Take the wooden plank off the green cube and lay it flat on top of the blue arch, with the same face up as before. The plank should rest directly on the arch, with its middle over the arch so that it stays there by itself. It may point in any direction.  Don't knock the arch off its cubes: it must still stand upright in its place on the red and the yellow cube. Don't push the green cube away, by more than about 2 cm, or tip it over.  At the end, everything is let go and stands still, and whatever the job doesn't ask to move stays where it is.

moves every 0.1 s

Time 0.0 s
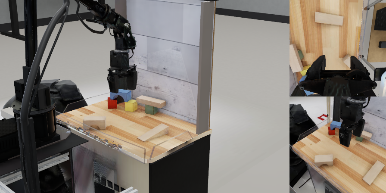C519 R487591526495599488427488432056

R505504503506500494500
R504510505511499491500
R504511505512499489500
R504512504512499489500
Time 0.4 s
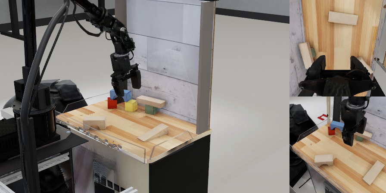C519 R491593530511599506428512431056

R505512503512499489500
R505512502512500489500
R505511502512500489500
R505512502512499489500
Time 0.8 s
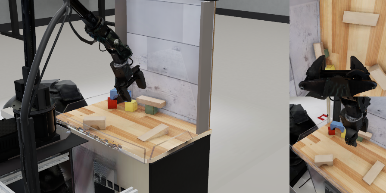C519 R496596534531591527435541436056

R506513502512499489500
R505514502512500490500
R504516502512501491500
R504517502511500492500
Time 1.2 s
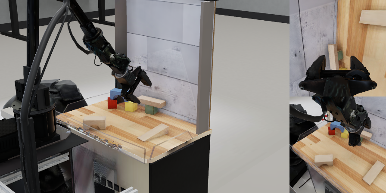C519 R501597537548575546447567448056

R505516501511500491500
R505516501511500491500
R505518501510500491500
R505517501511500491500
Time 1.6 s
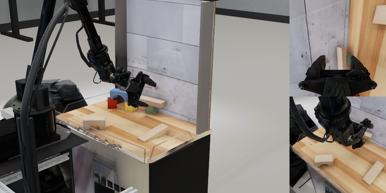C519 R505600541559552561461585465056

R500516497505501497500
R500514498503501498500
R503509502507500494500
R503512501506500495500
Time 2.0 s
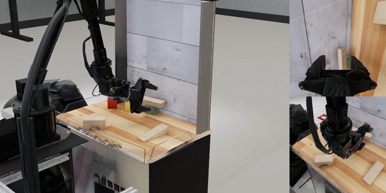C519 R506602541563541566468591473056

R501511498
R501508499502501498500
R502506502504500496500
R503508502504500496500
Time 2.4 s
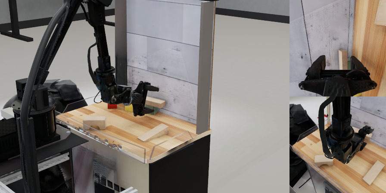C519 R508603542565532569474595480056

R503508502505500496500
R501508500502500498500
R499508498
R498505497
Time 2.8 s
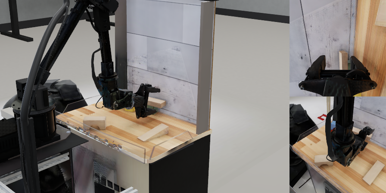C519 R509604543566525571479597485056

R498504498
R497504498
R498504497
R498503498
R499502499
R499502499
R499502499
hold
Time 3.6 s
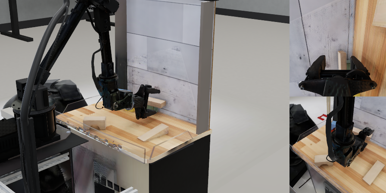C519 R509605543566526571478596485056

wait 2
R506501505
R511503508
R512503509
R507503506
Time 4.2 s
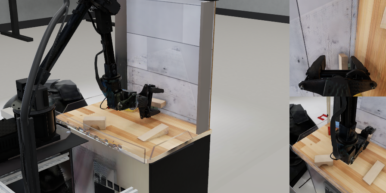C519 R512605546566525571480597486056

R505503505
R506502505
R507501506
R505502505
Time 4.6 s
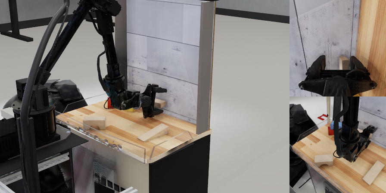C519 R515606547567525570480597485056

R502501503500500500489
R500501501500500500489
R500500500500500500482
R499501499500500500487
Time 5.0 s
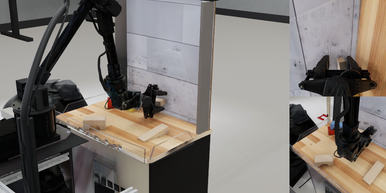C519 R515606548567525570480597485040

R498500498500500500483
R497500498499500501488
R498500499500500500483
R498499499500500500488
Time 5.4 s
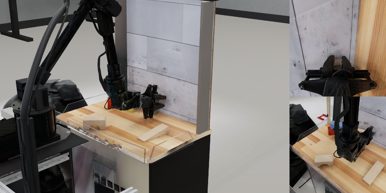C519 R515606547566525570480597485018

R499499499500500500482
R499499500500500500483
R499498500500500500484
R499499500500500500484
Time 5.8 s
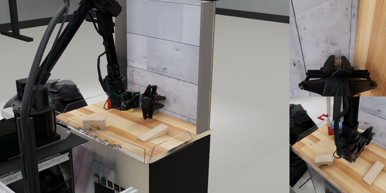C519 R514607547566526570479597485017

hold
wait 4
R499493499506500494490
R497487497512500488490
R498494497507500493490
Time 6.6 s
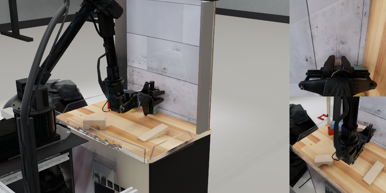C519 R514602547568511573489599496016

R498504498
R500502500
hold
R495490502503494501490
R490479504506488503490
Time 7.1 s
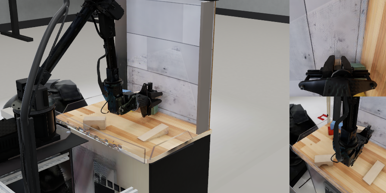C519 R511602547563511577488599496016

R481480509508486503490
R479483513508488501490
R482493512505491501490
R484497513505492501490
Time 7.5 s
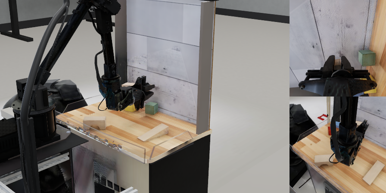C519 R505597550553505585486599503016

R482500515505490501490
R482502514504490502490
R487503511503492502490
R490504509502496501490
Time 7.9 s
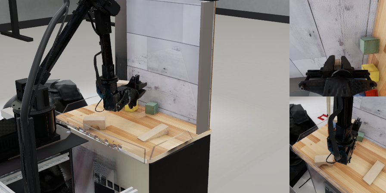C519 R500597553544502590484599505016

R491504507
R492503508
R494503507
R495503507
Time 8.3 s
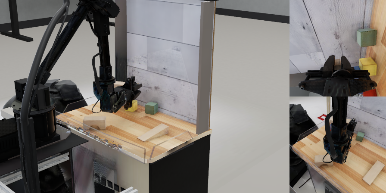C519 R496599556541502591482598505016

R495503507
R496502506
R498501504
R499500503
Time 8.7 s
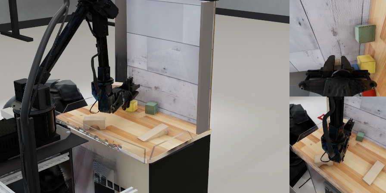C519 R495600557541503591482598505016

hold
R501499501
hold
R500499502
hold
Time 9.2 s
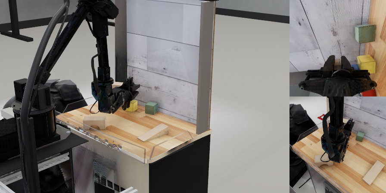C519 R495600557541502591482598506016

hold
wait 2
R501502501
R501505502
R501506502
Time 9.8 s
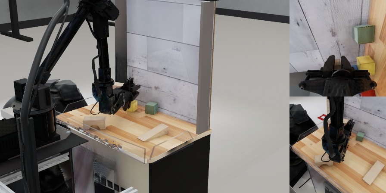C519 R495601558541501591483598506016

R500506501
R500502500
hold
hold
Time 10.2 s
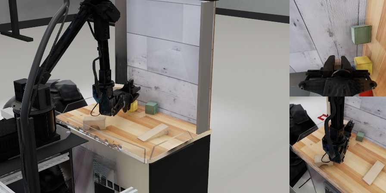C519 R495602558541502591482598506016

hold
R500500500500500500516
R500500500500500500516
R500500500500500500513
hold
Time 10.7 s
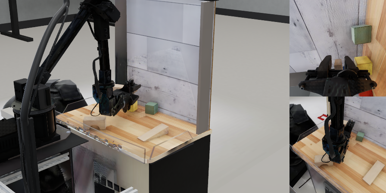C519 R495602558541502591482598506031

hold
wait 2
R499500488497500502500
R498501478495500503500
R499502478494500503500
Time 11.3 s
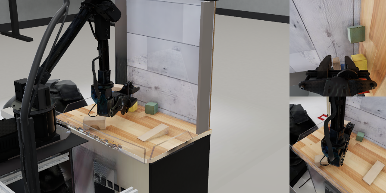C519 R494603555541505591479598503031

R505487476490501505524
R508473474485500507524
R508475483492501503513
R507485492
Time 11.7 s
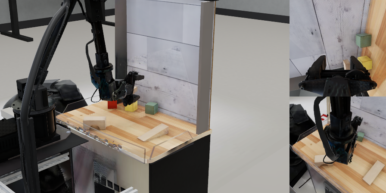C519 R497595548541520589476597490055

R501498497
R499501497
R499503497
R499503497
R499501498
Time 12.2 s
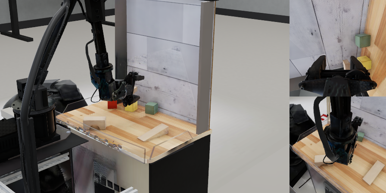C519 R497595547541520589475596489055

hold
hold
hold
hold
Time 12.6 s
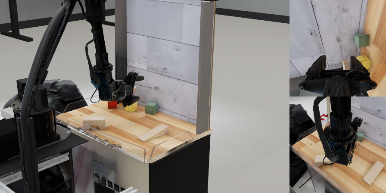C519 R497596547540521589475596489055

hold
hold
hold
hold
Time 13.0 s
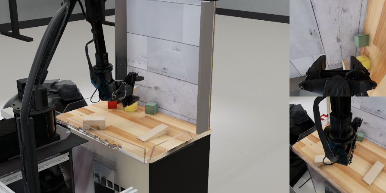C519 R497596547540521589475596489055

hold
hold
hold
hold
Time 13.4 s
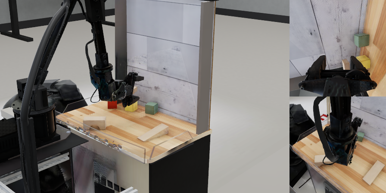C519 R497596547540521589475596489055

hold
hold
hold
hold
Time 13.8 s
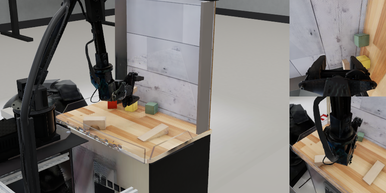C519 R497596547540521589475596489055

done
